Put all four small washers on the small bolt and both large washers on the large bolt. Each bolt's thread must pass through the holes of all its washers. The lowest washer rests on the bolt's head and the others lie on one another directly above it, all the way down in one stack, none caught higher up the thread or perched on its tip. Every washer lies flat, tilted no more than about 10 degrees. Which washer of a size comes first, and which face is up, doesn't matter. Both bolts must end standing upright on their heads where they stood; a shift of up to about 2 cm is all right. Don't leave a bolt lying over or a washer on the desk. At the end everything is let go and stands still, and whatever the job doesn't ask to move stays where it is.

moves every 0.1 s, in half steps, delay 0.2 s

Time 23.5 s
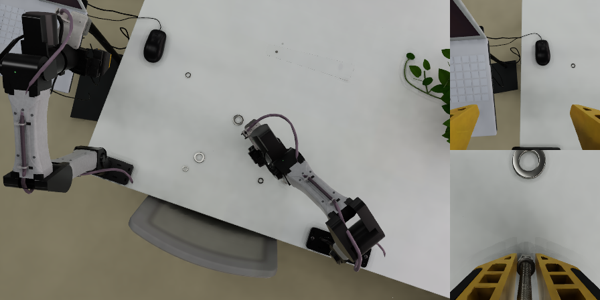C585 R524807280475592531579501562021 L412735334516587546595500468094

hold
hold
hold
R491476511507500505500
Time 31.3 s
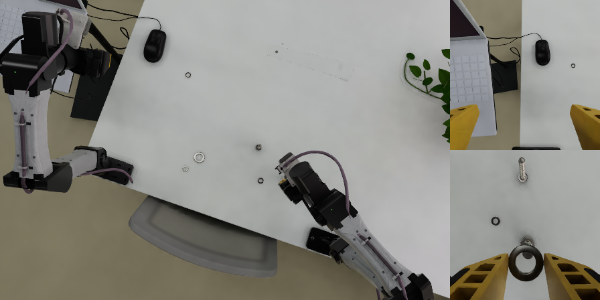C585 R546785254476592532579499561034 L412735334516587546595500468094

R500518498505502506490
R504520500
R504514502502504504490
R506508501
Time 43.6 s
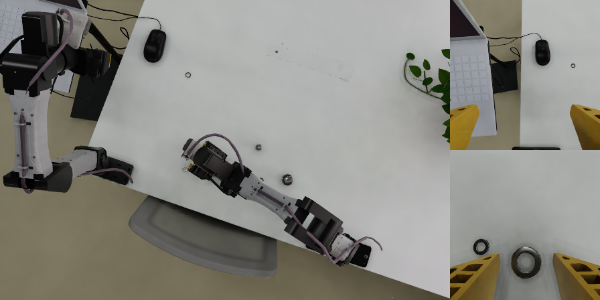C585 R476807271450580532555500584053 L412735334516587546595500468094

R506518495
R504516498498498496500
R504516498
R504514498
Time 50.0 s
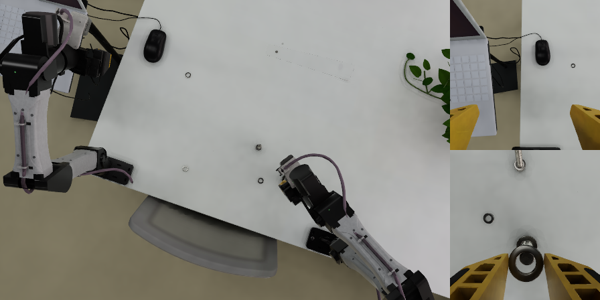C585 R547792253475591533580500560035 L412735334516587546595500468094

hold
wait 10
R500502502
R500506502
R500510502
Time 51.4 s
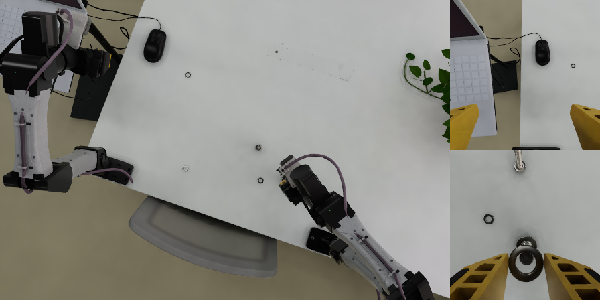C585 R547791253475591534580500560035 L412735334516587546595500468094

R502514498500500500490
R505520493
R509526487494500497490
R514530480491500493490
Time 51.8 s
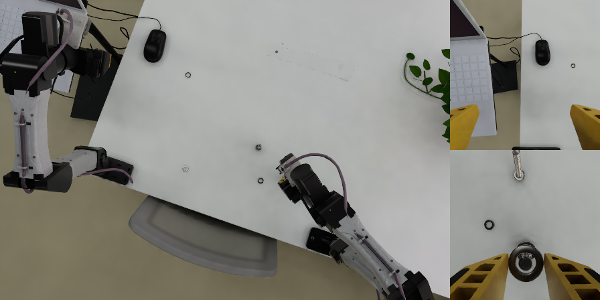C585 R546790256473589537580500560035 L412735334516587546595500468094

R516534478491500493490
R516534478491500493490
R514530478491500493490
R512530483491500493490
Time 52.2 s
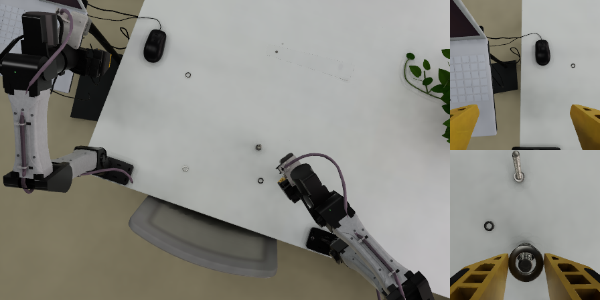C585 R546791255473589536580500560035 L412735334516587546595500468094

R512534483489500493490
R512536481487500491490
R512540481487500491490
R512536481489500493490
R512530481491500493490
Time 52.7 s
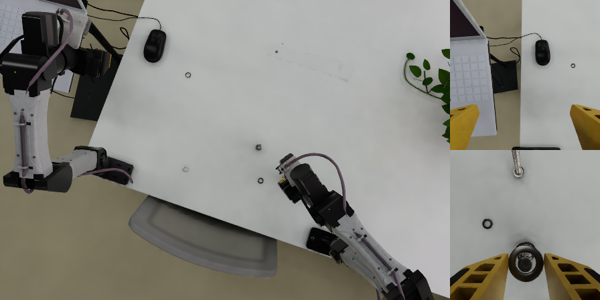C585 R547793255474590535580500560035 L412735334516587546595500468094

R512528483491500493490
R510528483491500495490
R510528483491500495490
R510528483491500495490
R508522485493500495490
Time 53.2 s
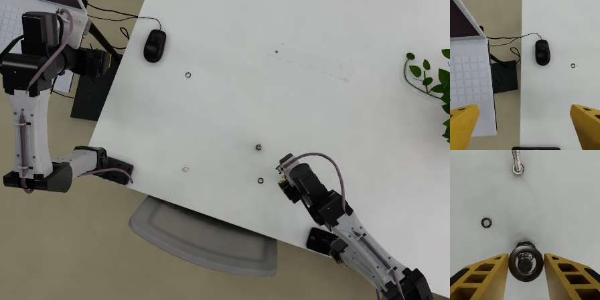C585 R547794254475591534580500560035 L412735334516587546595500468094

R507516489496500496490
R507516489496500496490
R500500500500500500490
hold
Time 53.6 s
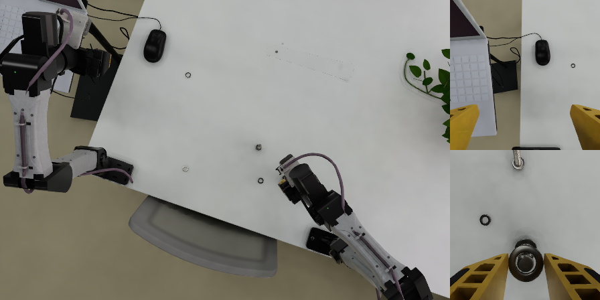C585 R547794254475591534580500560035 L412735334516587546595500468094

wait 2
R498488502504500504490
R498476504509500507490
R496460504515500510490
R495444507520500514490
R495444507520500514490
R496452504517500512490
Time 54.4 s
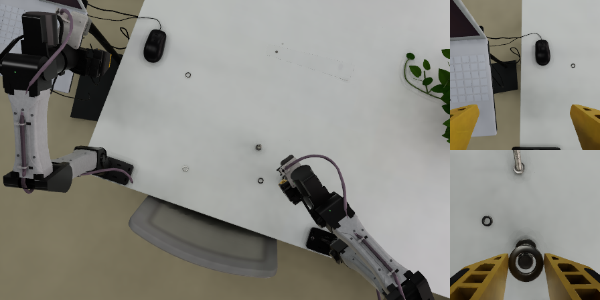C585 R547791254472588538580500560035 L412735334516587546595500468094

R496462498498498498490
R495470490480496486490
R486470500487496489490
R475466513502494502490
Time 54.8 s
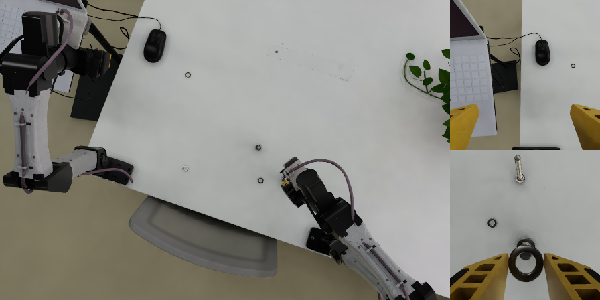C585 R549788252476591533580500560035 L412735334516587546595500468094

R481484508507496505490
R485502508507496505490
R487514507504498504490
R496530500
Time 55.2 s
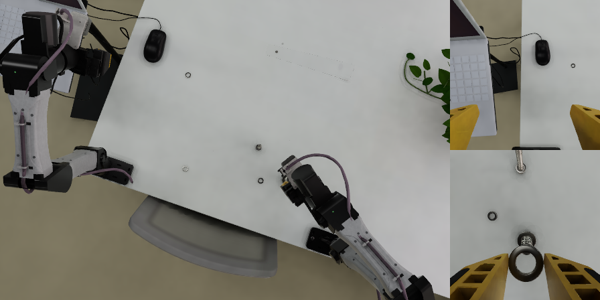C585 R547787254474590534580500560035 L412735334516587546595500468094

R500526500500500500490
R502516502
R500504502
R498498502
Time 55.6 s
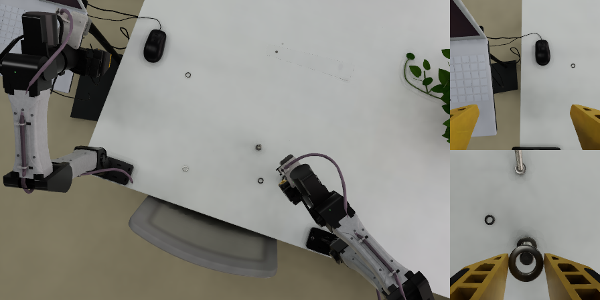C585 R547792253475591534580500560035 L412735334516587546595500468094

R498496504
R498496504
R498496504
R498496504
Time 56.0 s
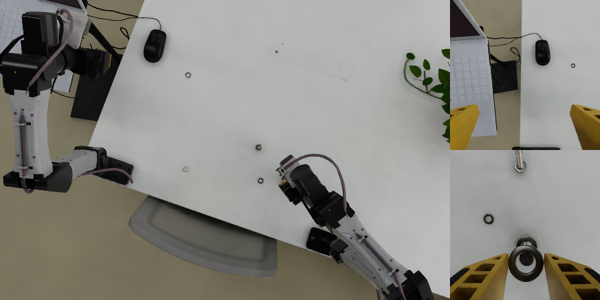C585 R547792253475591534580500561035 L412735334516587546595500468094

R500496502
R500496502
R498496502
hold
R498496502
R498496502
hold
hold
R498496502
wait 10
R498502498
R498506496498498502490
R500510496
R501514494
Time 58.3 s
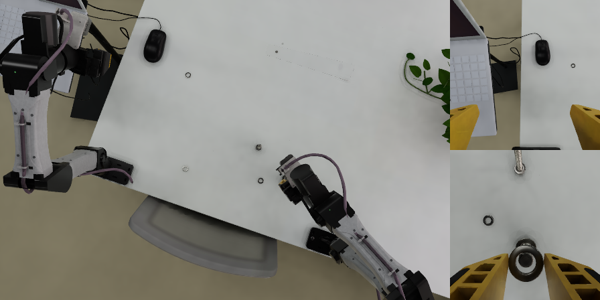C585 R547792254474590535580499561035 L412735334516587546595500468094

R503518492
R507522487
R508526483494500497490
R512528479491500495490
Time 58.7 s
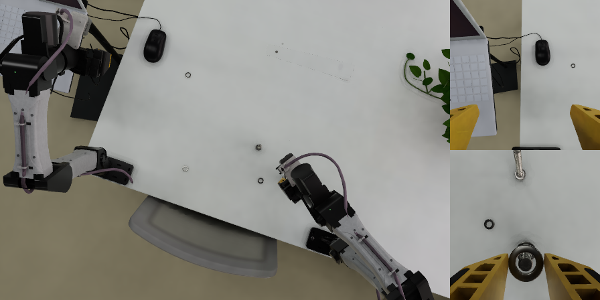C585 R546791255472589536579500561035 L412735334516587546595500468094

R510528479491500495490
R510526481493500495490
R510530481491500495490
R510534479489500493490
R510536479489500493490
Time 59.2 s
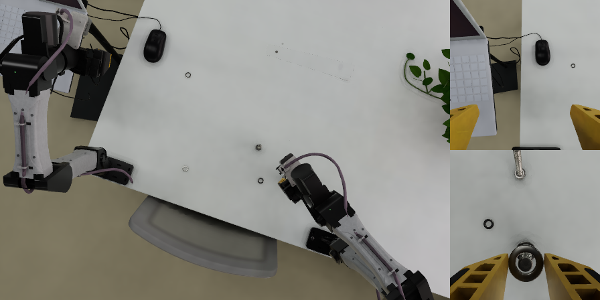C585 R547792255473589536579500561035 L412735334516587546595500468094

R510538479487500491490
R510536481489500491490
R510532481489500493490
R508528481491500495490
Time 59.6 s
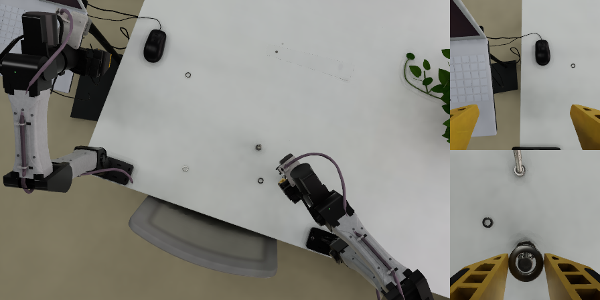C585 R547793255474590534579500561035 L412735334516587546595500468094

R508528481491500495490
R510528481491500495490
R506522485493500495490
R503514492
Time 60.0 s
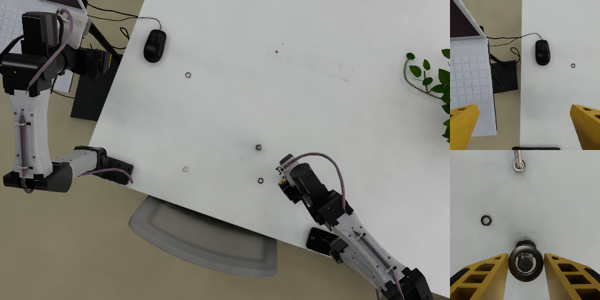C585 R548795253475591533579500561035 L412735334516587546595500468094

R504506496
R502504496
R502502498
hold
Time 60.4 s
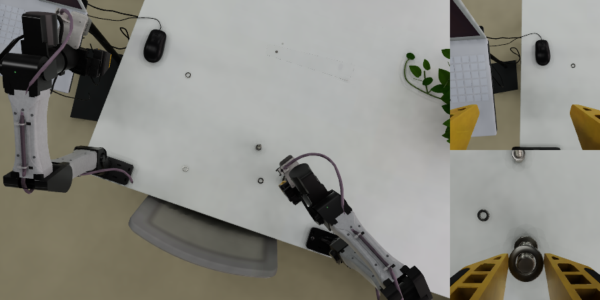C585 R548796253476592531580500561035 L412735334516587546595500468094

hold
R500506498
R500510500502500502490
R498514502
R498514502504500504490
R498514504504500504490
R498512502
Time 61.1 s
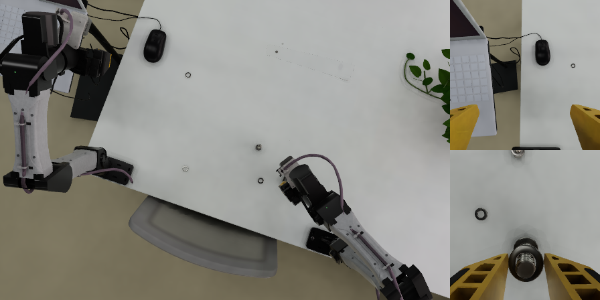C585 R548799253475591532580500560035 L412735334516587546595500468094

R498510504504500504490
R498514504506500503490
R498516504506500503490
R498514504506500503490
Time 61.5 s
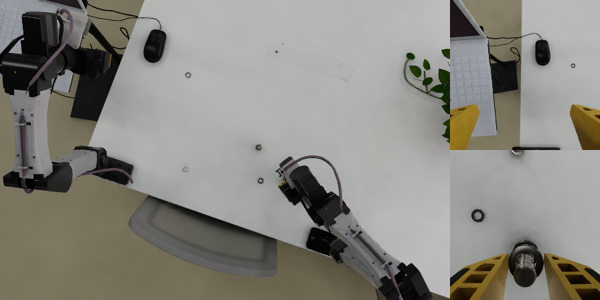C585 R548802253474590534580500560035 L412735334516587546595500468094

R498512504507500505490
R498512502507500505490
R498510502506500503490
R498504504
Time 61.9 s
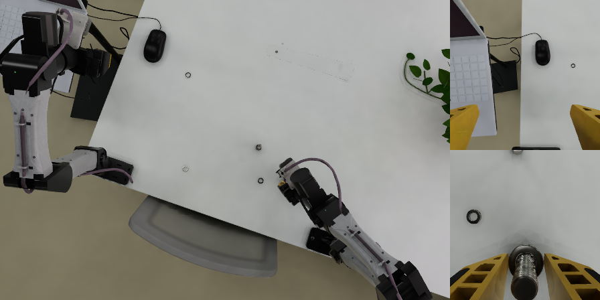C585 R548805253472589537580500560035 L412735334516587546595500468094

R496498504
R497494506
R496494504
R497494506
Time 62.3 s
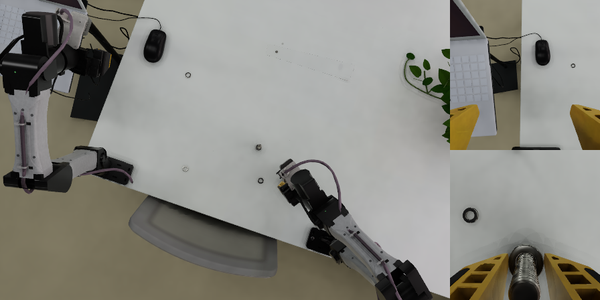C585 R548806252471588537580500560035 L412735334516587546595500468094

R497494506
R497494506
R498496504
R498496504
R498496502
R498496502
R498496502
R498496502
R498496502
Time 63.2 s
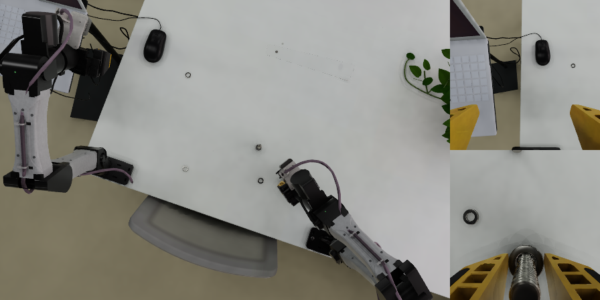C585 R548805253471588538580500560035 L412735334516587546595500468094

R498496502
R498496502
R498496502
R498496502
R498496502
R498496502
R498496502
R498496502
hold
hold
R500498502500500502519
R498498502500500502519
R500498502500500500516
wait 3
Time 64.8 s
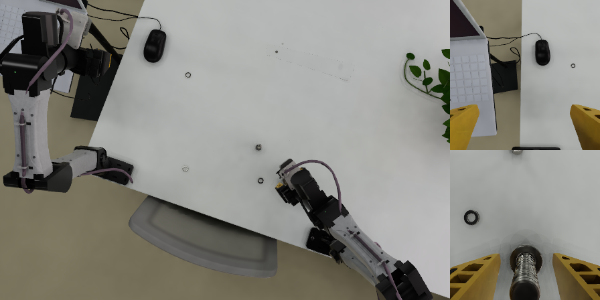C585 R548805253471588539580500560052 L412735334516587546595500468094

R491480511505500506500
R482460522511500509500
R484444520511500509500
R491440511507500505500
R500428502502506502500
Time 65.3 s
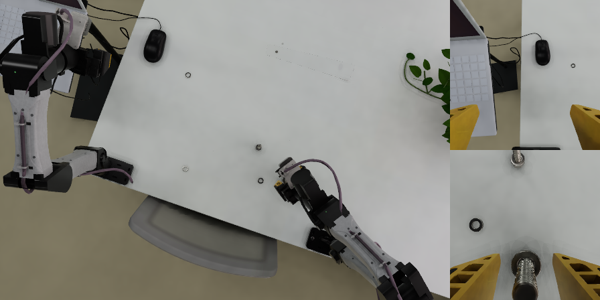C585 R546800256468585543580500560052 L412735334516587546595500468094

R500414500500514502500
R462418498505526506485
R425434496507536507485
R412494489503552508492
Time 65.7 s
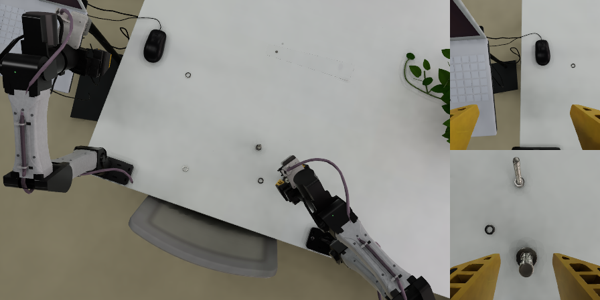C585 R543786256468584545581500558045 L412735334516587546595500468094

R421544492501568506500
R456586499503578506500
R483596508507582507500
R511590511507572505500
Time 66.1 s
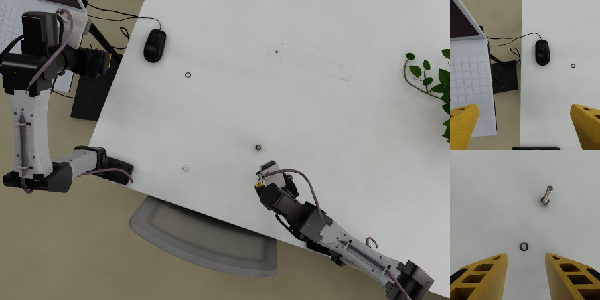C585 R525789252474582551591503541037 L412735334516587546595500468094

R529592505504558500500
R536578502504540496500
R532568499501524494500
R532552497501514492500
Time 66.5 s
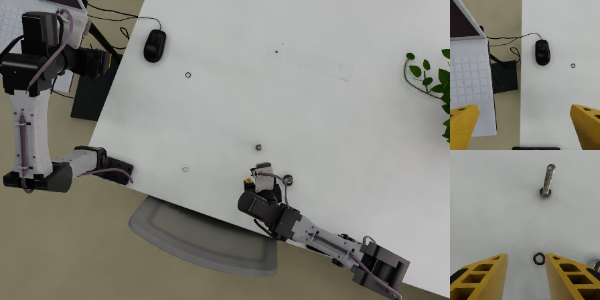C585 R523800254486580558599508514037 L412735334516587546595500468094

R529544493501508490500
R529536493501506490500
R529532491499504490500
R529530491499504488500
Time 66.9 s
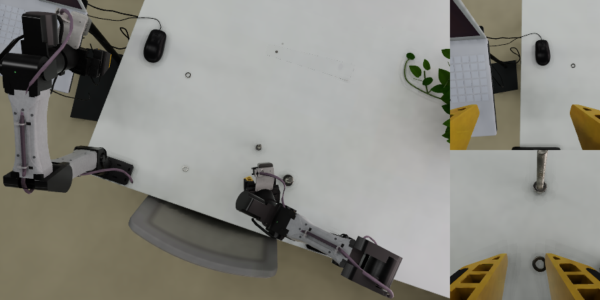C585 R523803254487579560599509509037 L412735334516587546595500468094

R527528491499502488500
R527528491499502488500
R527528491499502488500
R521524494499502490500
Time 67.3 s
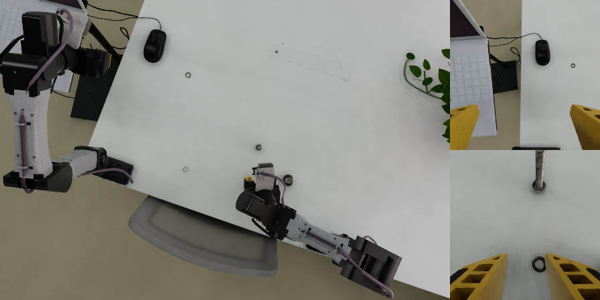C585 R524804254488579560599509509037 L412735334516587546595500468094

R512512497
R506504499
hold
hold
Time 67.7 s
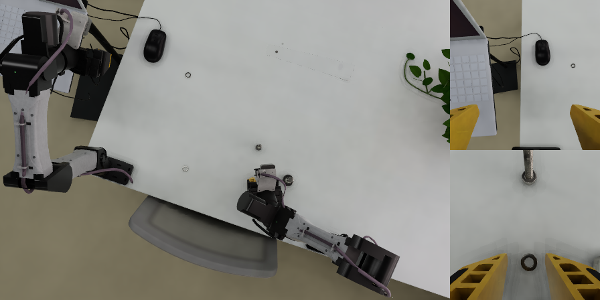C585 R527807253492580560600505508037 L412735334516587546595500468094

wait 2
R500504498
R500508496498500498500
R500512496
R498512496
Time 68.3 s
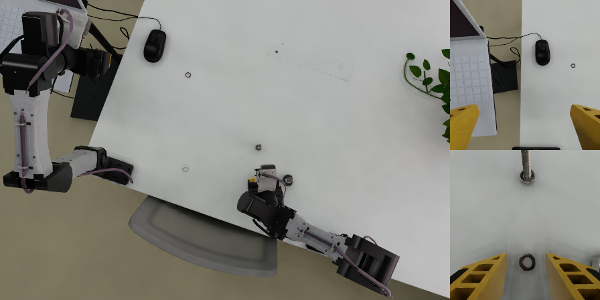C585 R527807253492580559600504508037 L412735334516587546595500468094

R500512496498498498500
R502512498498498496500
R502512498
R502512498498500496500
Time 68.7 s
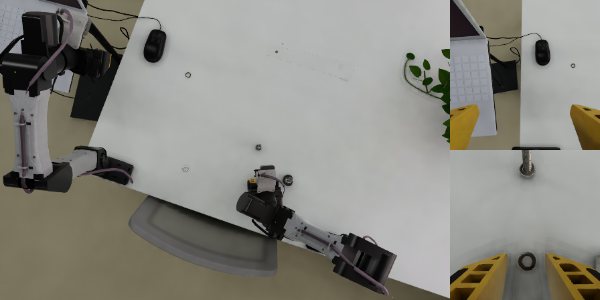C585 R527809253494581559600502508037 L412735334516587546595500468094

R502510498498500496500
R502510498
R502512498498500496500
R500500500500500500500
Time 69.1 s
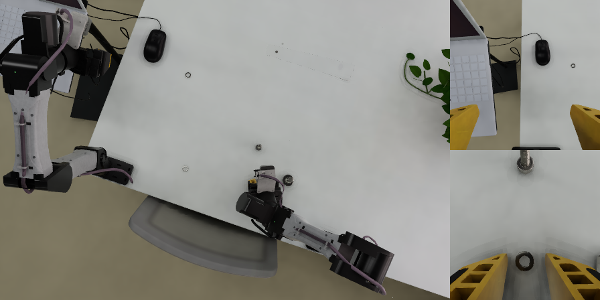C585 R528810252495581559600501508037 L412735334516587546595500468094

hold
hold
hold
R500500500500500500463
R500500500500500500463
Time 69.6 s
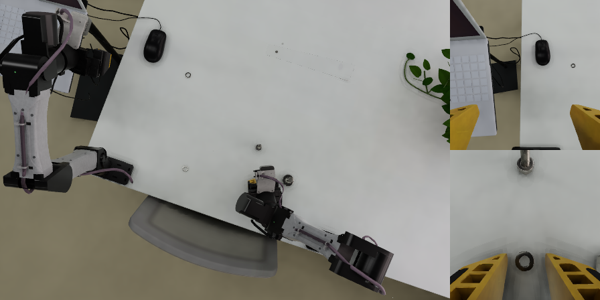C585 R528810252495581559600500508037 L412735334516587546595500468094

R500500500500500500483
R500500500500500500483
R500500500500500500483
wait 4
R485482506503500508490
R469462513505500513490
R469444511503494512490
R469426511503490512490
R467398516499476508490
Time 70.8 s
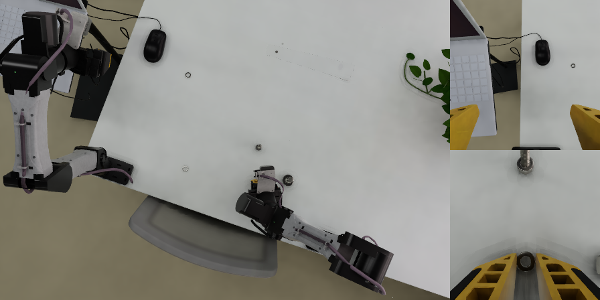C585 R527810252495581559600501508018 L412735334516587546595500468094

R468382520494462503490
R470368539488446497490
R470364554481434494490
R470390578479430492490
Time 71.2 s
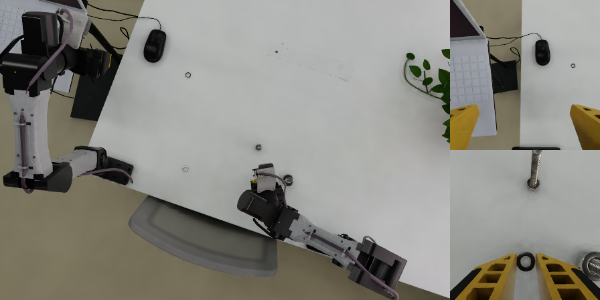C585 R527796254490584553598499520018 L412735334516587546595500468094

R468420592479428494490
R471464590481436494490
R476494577481442494490
R476502557486454498490
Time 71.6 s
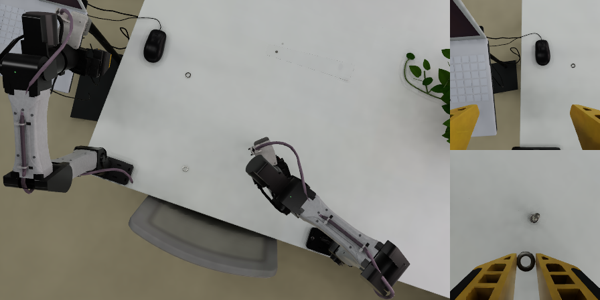C585 R526783270484591539590497544018 L412735334516587546595500468094

R477500549490464501490
R479500530494472505490
R482502520499480506490
R485508512501486506490
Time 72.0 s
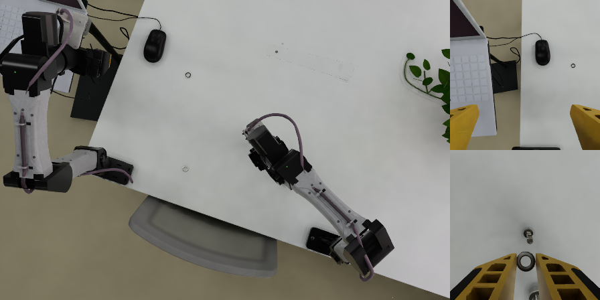C585 R525786277482594529581497558018 L412735334516587546595500468094

R487516511501490506490
R497528508498494504490
R505540506496496500490
R511534505
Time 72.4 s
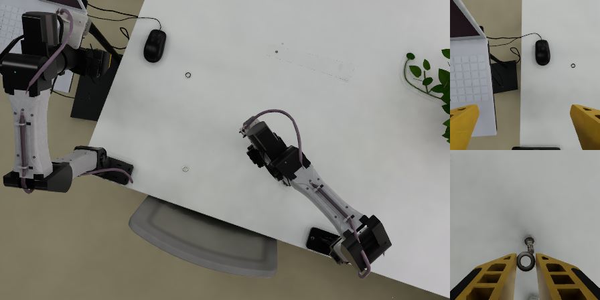C585 R523788279479593530579498561018 L412735334516587546595500468094

R511524507496500500490
R507512505
R502506504
R500506504
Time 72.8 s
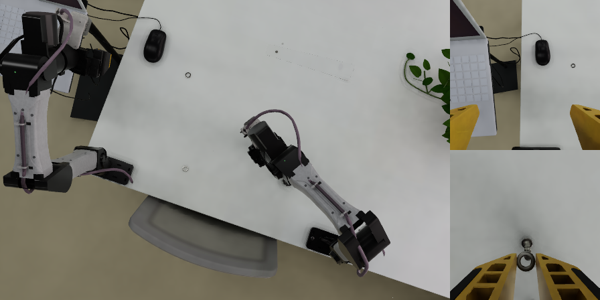C585 R524792280480593529579498561018 L412735334516587546595500468094

R500506504
R500506504
R500504504
R500504502
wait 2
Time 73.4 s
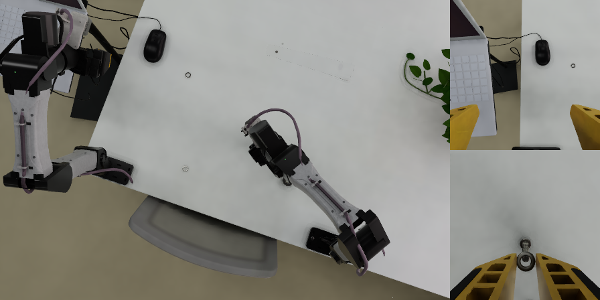C585 R525793280480594529579498561018 L412735334516587546595500468094

hold
hold
hold
R502502500
